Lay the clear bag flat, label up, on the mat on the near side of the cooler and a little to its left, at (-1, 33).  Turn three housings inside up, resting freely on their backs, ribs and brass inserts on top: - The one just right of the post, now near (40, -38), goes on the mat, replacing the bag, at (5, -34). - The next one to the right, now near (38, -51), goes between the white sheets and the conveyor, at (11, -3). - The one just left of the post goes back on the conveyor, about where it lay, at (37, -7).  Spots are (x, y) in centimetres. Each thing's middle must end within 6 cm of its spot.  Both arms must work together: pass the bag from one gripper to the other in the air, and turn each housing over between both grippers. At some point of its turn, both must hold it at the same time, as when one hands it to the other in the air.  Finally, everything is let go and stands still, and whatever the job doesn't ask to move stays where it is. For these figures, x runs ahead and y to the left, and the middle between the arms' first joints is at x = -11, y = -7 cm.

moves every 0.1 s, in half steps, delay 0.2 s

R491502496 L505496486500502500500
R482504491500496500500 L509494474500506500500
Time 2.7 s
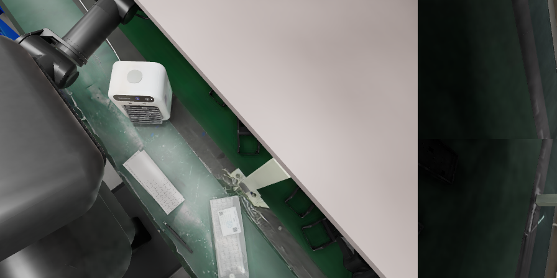C575 R600673239540557572588498452107e493640188 L484678422578559523528499404107e398631335

R466510485497492500500 L517492453499510502500
R458514479496492502500e474494454 L520490438500512503500
R453514476496492502500e470492446 L524488431502514501500
R447518474494490501500 L522490429500514503500
R445518477496490502500 L522490429499514504500
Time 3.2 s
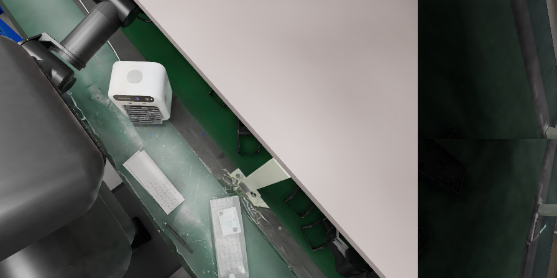C575 R593675236536558573590498457107e488639183 L488675411579559517521500402107e396633332

R447518474496490502500 L525488429500514503500
R447516474497490500500e465486452 L524488431499514502500
R447516474497492500500e467482451 L524488431499514502500
R444520471494490501500 L522488432502514501500
R445518474496490502500 L522488429500514503500
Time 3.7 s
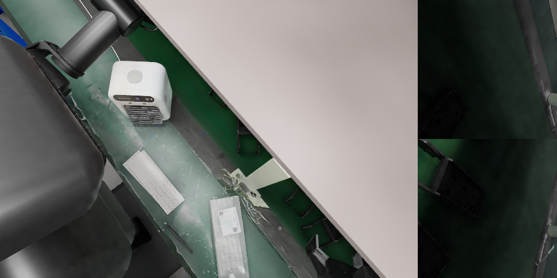C575 R580678230530560575594497465107e480637173 L494671394579561507509500400107e393635328

R447516474496490502500 L519490427500514503500
R448516477496490502500 L518486429502514501500
R448516477496490502500e471476459 L512490427499514502500
R446516475496492502500e472472457 L510490425499514502500
R445518474494490501500 L507492426500514503500
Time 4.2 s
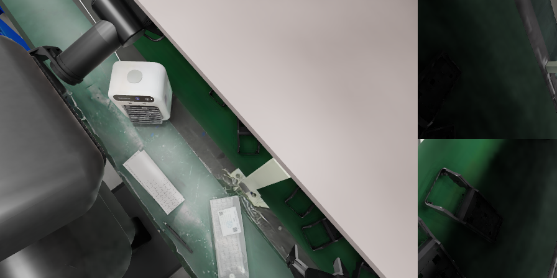C575 R567682225522562576596498474107e471633166 L499668376579562498497501400107e391636325

R444518479496490502500 L504492426500514503500
R444518479496490502500 L500492426500514503500
R444518479496490502500 L497492426500512503500
R444518479496490502500e476472468 L494494426500512503500
R445516480496490502500e480468466 L492494427499514502500
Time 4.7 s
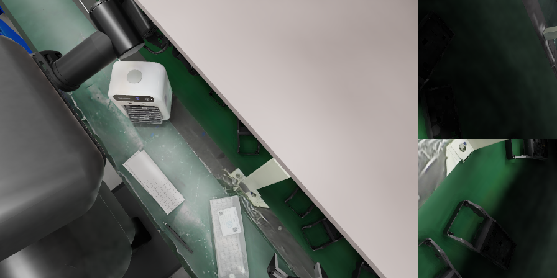C575 R553686220515564575598497483107e464628159 L500665358577563490486501401107e387637322

R443518480496488502500 L487496426499512502500
R444518481496490502500 L484496427500512503500
R444520481496490502500 L484496427500512503500
R443520483496490502500 L483496428500512503500
R443520483496490502500e485470477 L482498427500512503500
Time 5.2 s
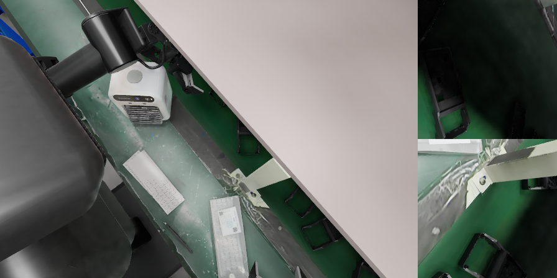C575 R540689216508566574600497492107e459622153 L497663341574564482476501403107e382637318

R442520485496490502500e487468473 L482498427500512503500
R440520483495488504500 L483496428500512503500
R442520485495488504500 L483496428499512502500
R443520486496490502500 L482496430499512502500
R448518487498492503500 L481498434500510503500
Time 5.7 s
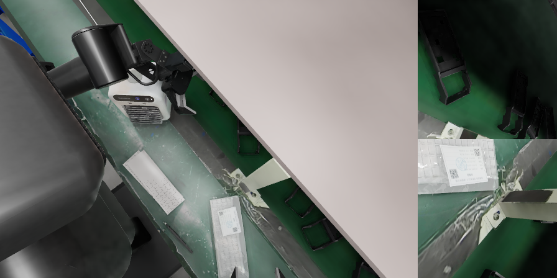C575 R527693213500569573600498502107e455616149 L493661323571565474466500406107e377636316

R463514490498494503500e496482485 L487498456502506501500
R472510492e502482484 L490498463500506500500
R473508493497494500500 L490498466500506500500
R475508494499494502500 L492498467500506503500
R481506496 L493500472
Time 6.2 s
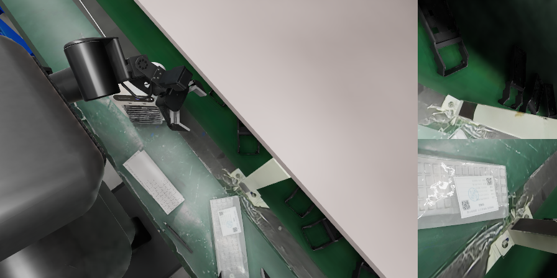C575 R517696211495570571600499507107e453613146 L491661311569566470460500408107e374635314

R485506497 L497496480
R488506496497498500500 L496498485500504500500
R490504497 L496500485
R491504499 L496500485
R491504499 L496498485
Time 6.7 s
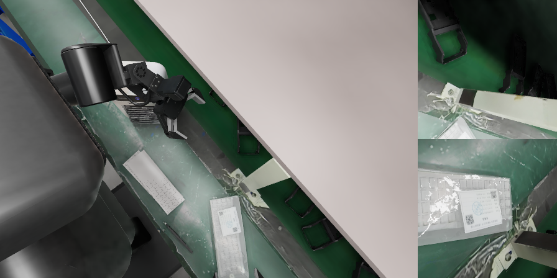C575 R514697210494571571600500509107e452611146 L489660306567567468457500410107e374635314

R490504497500498500500e506492492 L496498485500502500500
R492502497e509492492 L497500488
R495502496 L498500496
hold
hold
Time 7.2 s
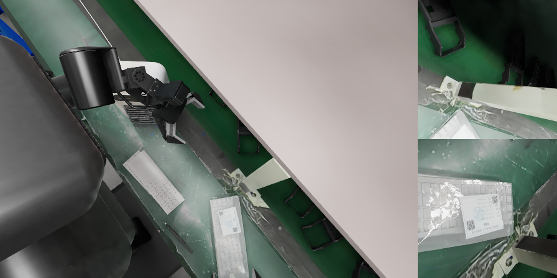C575 R513698210493571570599500510107e453611145 L489660303567567467456500410107e373635314

hold
R498506506
R497512515
R498524530500498500500
R498532543
R497538548
R496540546502498501500
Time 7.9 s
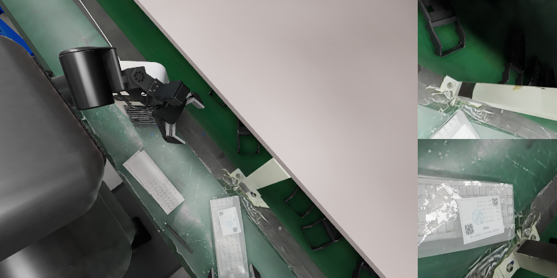C575 R512702214492571570599500511107e454613147 L489660303567567467456500410107e373635314

R497536538
R501530533
R501522523
R501516518
R503508510500500500494
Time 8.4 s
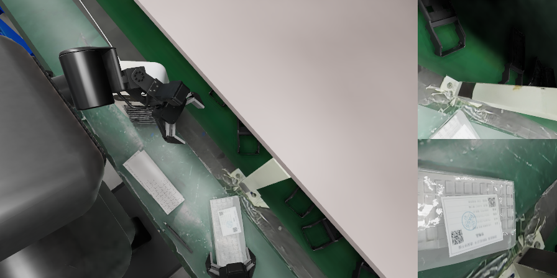C575 R511711223491571570599501512107e457619151 L489660303567567467456500410107e373635314

R502502504500500500494
R502500501500500500487
R502500501500500500487
R502500501500500500487
R502500501500500500487
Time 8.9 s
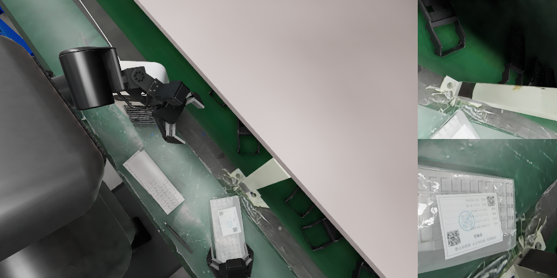C575 R511712224491571570599501512094e457621152 L489660303567567467456500410107e373635314

R500502500498500499487
R498502499498500499487
R498502499500500500494
R498504499500500500494
R498494499500500500494
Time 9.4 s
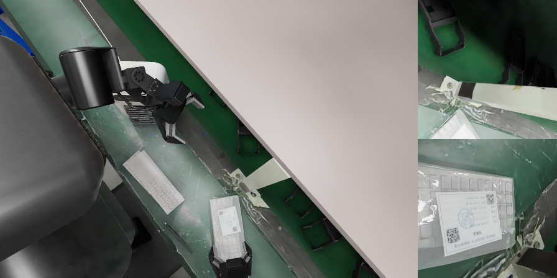C575 R511711224491570570599500512089e457620152 L489660303567567467456500410107e373635314

R497484498500502500504
R497464498e493476480
R497452498e491470476
R498458496
R496470495
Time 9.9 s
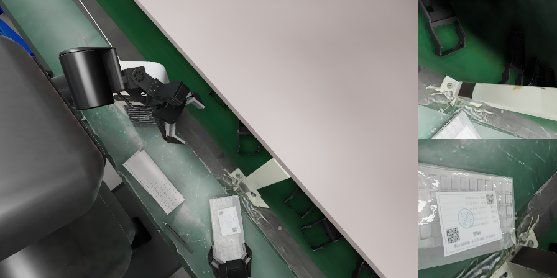C575 R511706224492570571599500511089e456618150 L489660303567567467456500410107e373635314

R500484497
R501494498
hold
hold
R492494507500496500500 L496504495500502500500
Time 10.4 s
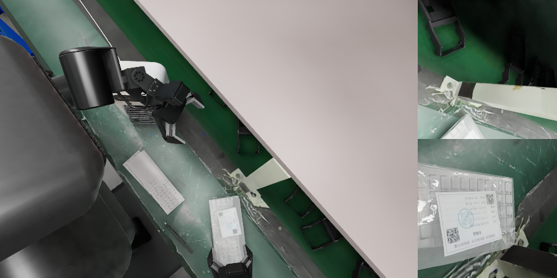C575 R510702223492570571599500512089e455615148 L489660303567567467456500410107e373635314

R485492514500492500500 L493506490502504501500
R470490528500486500500 L484512478502508504500
R458488536500480500500 L480516470502510504500
R452484542500478500500 L476520462502512504500
R451484543500478500500 L472522460504512505500
R450482548500478500500 L471522459504514505500
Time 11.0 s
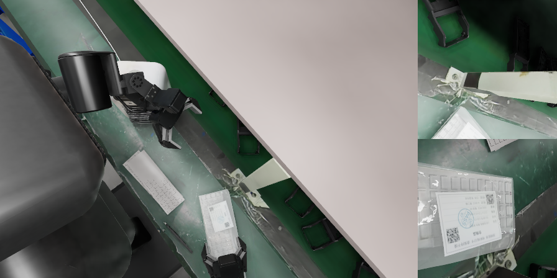C575 R503700230483571568597500524089e456615147 L485663298563569465450501413107e371633315

R452482549501476498500 L472522457504514505500
R455480551503476500500 L471524459504512505500
R455482549503478500500 L470524456502514504500
R456480550503478500500 L469524458501514506500
R455482549502478501500 L470526460502514507500
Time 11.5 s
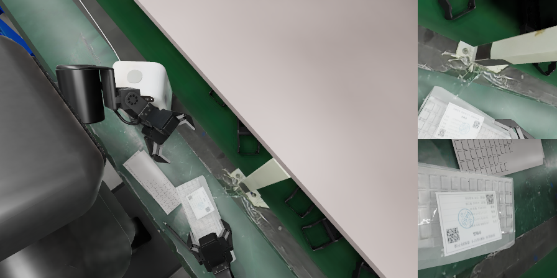C575 R490696241470571563590500543089e458617148 L478668288556573460441502419107e367631317

R457480552501478498500 L471526462504512505500
R457480552501478498500 L471526462504512505500
R459480552503480500500 L468528459504514505500
R461482550503480500500 L468530459504516505500
R470484540503484500500 L466536458505516506500
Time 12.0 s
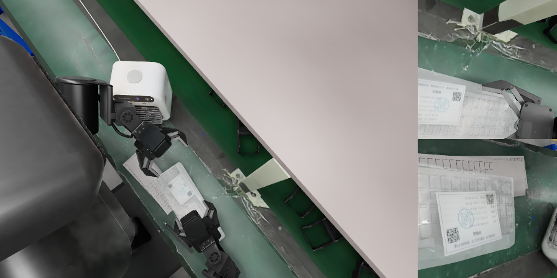C575 R479692252458571556581501559089e461621151 L471674279548576457432501427107e365629319

R480486530503490500500 L468540456505514506500
R492494514 L481544461502510504500
R497496508 L494542471500506503500
R502498504 L501536481500504503500
R502498504 L502520487
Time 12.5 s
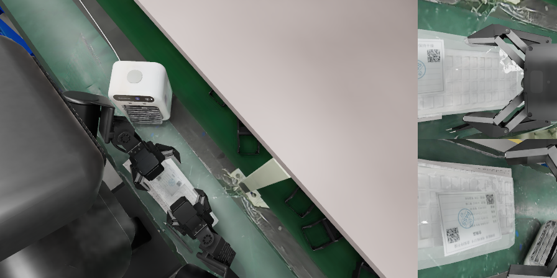C575 R474691257453571553576501565089e463625155 L465684270540580455425500434107e366629320

L506516492
L509518492
L509518492
L507514490
L506510492
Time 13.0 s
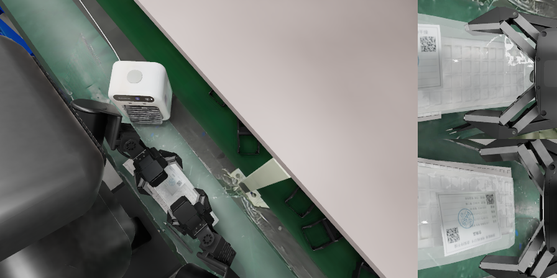C575 R474690257453571553576501565089e463625155 L466689268539580455424500434107e367631318

L508510493
L508512493
L508512493
L504506495500500500494
L504502498500500500494
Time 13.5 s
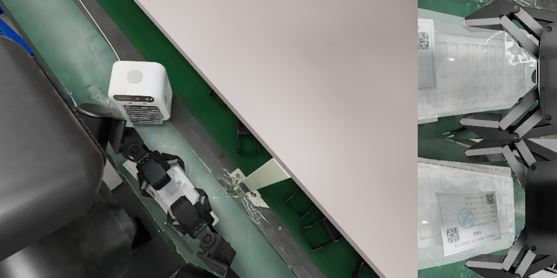C575 R474690257453571553576500565089e463625155 L467692266539580454424500434107e369632317

L501500498500500500487
L501502498500500500487
L501502498500500500487
L498502496500502500487
L498502496498502499487
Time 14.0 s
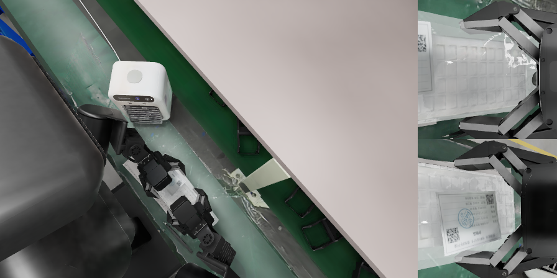C575 R474691257454571553576501565089e463625155 L468692266540580455425500434092e369632316

L498502496497500500487
L498500496499500502494
L498500496499500502494
L498500496500500500494
L499502494500500500504
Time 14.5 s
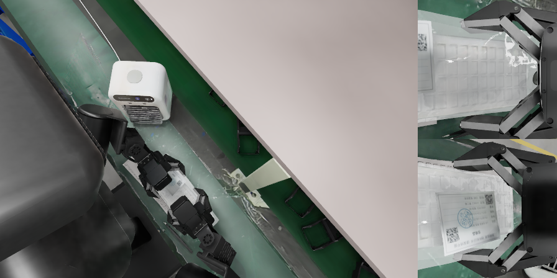C575 R474690257454571553576501565089e464625155 L468692266540580455425500434090e369632317

L499502494
L499500494
L499500494
R500498500500500500519 L499500494
R500498500500500500519 L499500494
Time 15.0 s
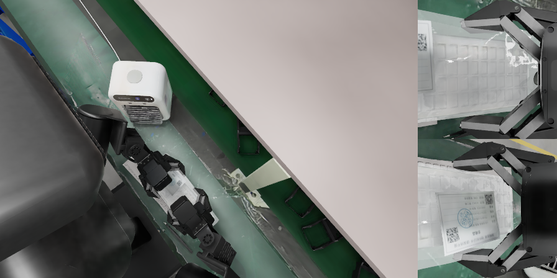C575 R474690257454571553576500565089e464625155 L468692266540580455425501434090e369632317

R504496495500500500515 L488504503
R508494489498500499505 L476508512
R518486479497502498500 L456514522499502502500
R526480472 L443516527
R540484470497510500500 L435520534
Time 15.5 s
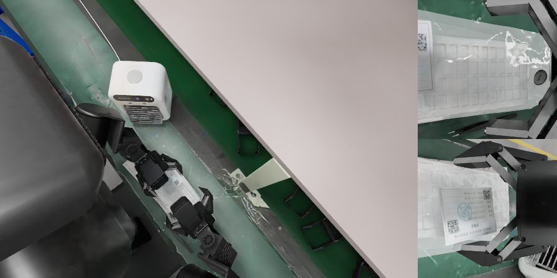C575 R476687257454570554576499565107e463624154 L463693268539579454424500435090e365628319

R550490469496518499500 L434520533
R556496471496522499500 L434522533502502501500
R557498477496524499500 L431524534
R560504479496526499500 L430522535
R557504483496526499500 L430522535
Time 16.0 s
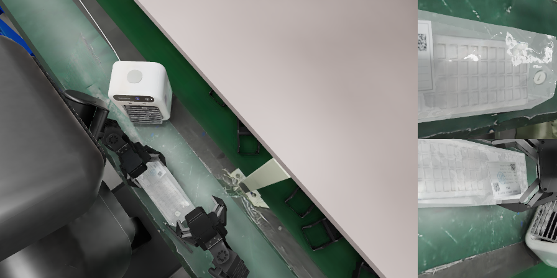C575 R487684252461570560584500554107e462621151 L449698275540579454423501436090e355616325

R559508481494526501500 L431520536500502503500
R559508484494528501500 L431520536
R561510485496528499500 L435518542500504503500
R559508487497528500500 L435516542
R562510486496528499500 L437512546
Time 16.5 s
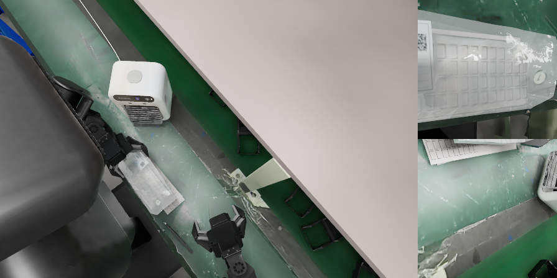C575 R501684249476571566594502533107e458622153 L433702284538579453422500437090e350603334

R564510487496528499500 L435510544
R561510490496528499500 L437510548502504501500
R561512490496528499500e512510507 L439508549
R562512493497526500500e521510505 L444504553
R560512492496524499500 L444500553
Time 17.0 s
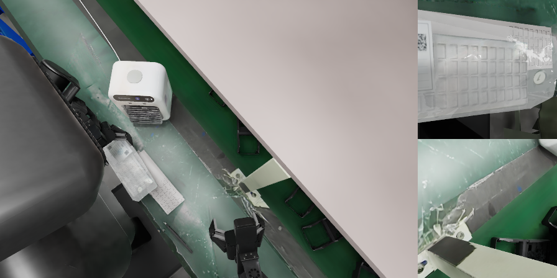C575 R516686248492572568600502509107e456625158 L419704295538579452421501438090e351591342

R562510496496526499500 L447498558500504503500
R561510498496526499500 L449498559
R562510500496526499500e525518516 L454496563
R562512500496524499500e532516514 L453496560502502501500
R558512503496522499500 L457498562
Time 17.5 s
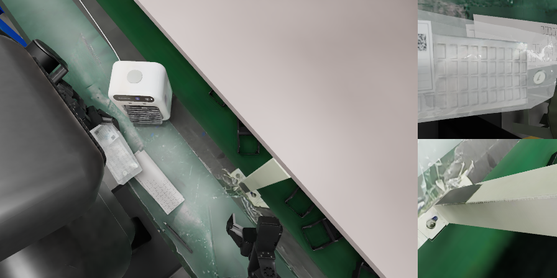C575 R531688248508574567599503486107e459630163 L407703309537579452421500439090e355582349

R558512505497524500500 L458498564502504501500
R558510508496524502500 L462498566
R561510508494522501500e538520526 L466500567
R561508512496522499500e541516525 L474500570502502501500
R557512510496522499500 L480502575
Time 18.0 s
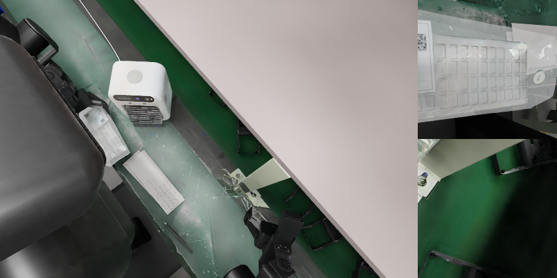C575 R545690250520576562594503466107e466635170 L397702324535580451419500441090e357579352

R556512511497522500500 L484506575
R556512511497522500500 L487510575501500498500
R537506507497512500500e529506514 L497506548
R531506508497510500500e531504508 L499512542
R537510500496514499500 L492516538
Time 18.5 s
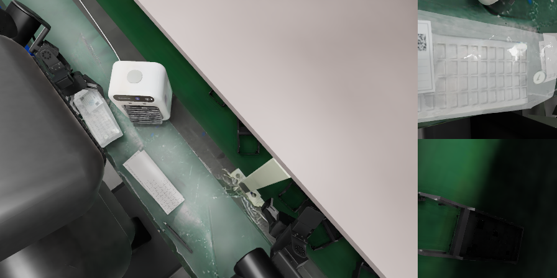C575 R557692254530577557587503451107e473639178 L391703339534580451418499442090e354585348

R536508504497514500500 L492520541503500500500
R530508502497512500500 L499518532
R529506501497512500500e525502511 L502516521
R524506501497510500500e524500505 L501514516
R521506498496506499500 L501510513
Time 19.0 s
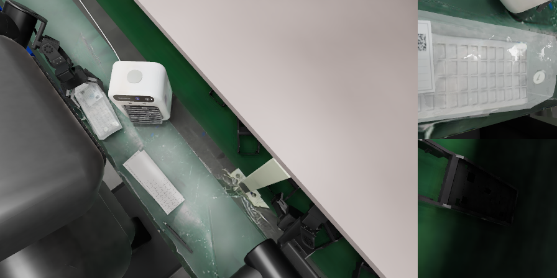C575 R565694256536578552581502441107e478641183 L388708346533580450418499443090e353594344

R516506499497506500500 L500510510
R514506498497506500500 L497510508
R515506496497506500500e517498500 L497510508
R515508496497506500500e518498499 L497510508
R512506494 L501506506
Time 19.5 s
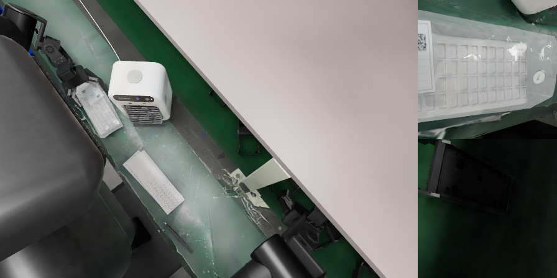C575 R569694257538578549578501438107e481641185 L387710348534580451418499443090e354599341

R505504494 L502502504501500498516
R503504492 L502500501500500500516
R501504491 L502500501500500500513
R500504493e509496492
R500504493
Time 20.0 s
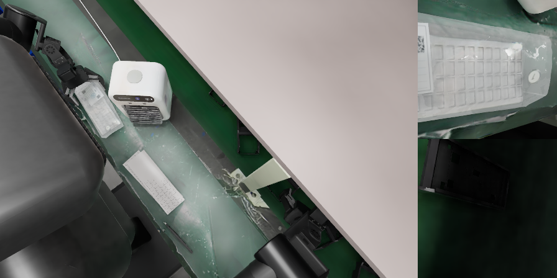C575 R570694257539578548577500437107e483641185 L387711348534580451418500443106e355602341

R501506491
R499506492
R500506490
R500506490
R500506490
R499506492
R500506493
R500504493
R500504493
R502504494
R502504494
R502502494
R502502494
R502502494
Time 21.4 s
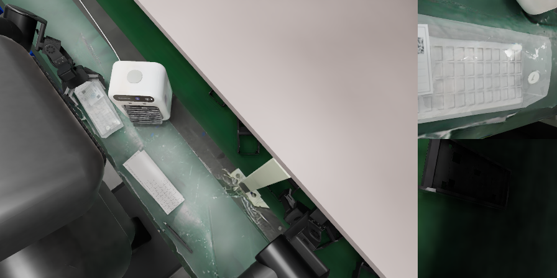C575 R570695257539579548577500437107e484641184 L387711348534580451418500443106e355602341

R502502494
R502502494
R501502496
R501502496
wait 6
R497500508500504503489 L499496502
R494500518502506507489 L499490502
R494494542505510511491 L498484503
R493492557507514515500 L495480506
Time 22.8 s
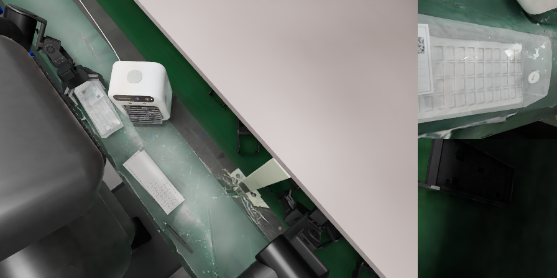C575 R569695257538580547576502435099e484641187 L387711349534580451418500443106e354600341

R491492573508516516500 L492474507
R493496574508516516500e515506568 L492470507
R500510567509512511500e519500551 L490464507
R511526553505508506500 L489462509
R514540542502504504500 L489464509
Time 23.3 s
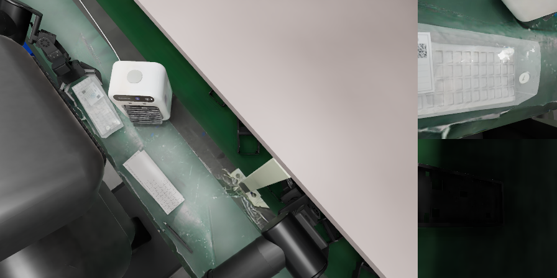C575 R567697271534582546566514426096e486643200 L387704350535580451418501443106e354593345

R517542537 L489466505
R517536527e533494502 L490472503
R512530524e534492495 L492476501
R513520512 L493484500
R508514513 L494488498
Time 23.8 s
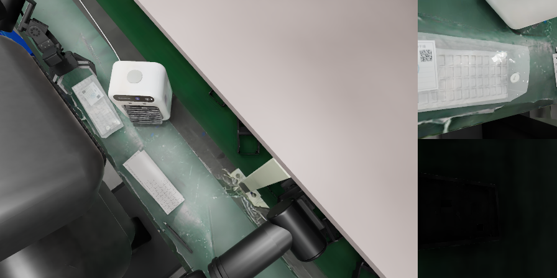C575 R571707278533583546564516425096e491642205 L385696353534580451418501443106e355584349

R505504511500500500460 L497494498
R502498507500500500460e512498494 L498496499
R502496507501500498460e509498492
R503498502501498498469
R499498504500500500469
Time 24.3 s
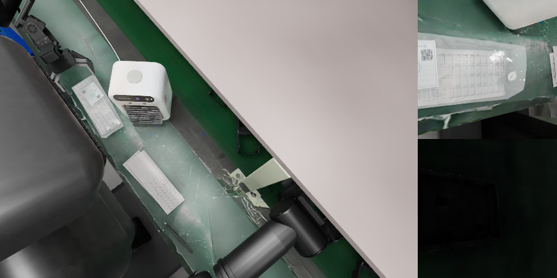C575 R572709280533583545564516425078e494641205 L385694353534580451418500443106e356581351

R500498503500500500469
R499490502
R496482502
R496468499
R494462498e505498479
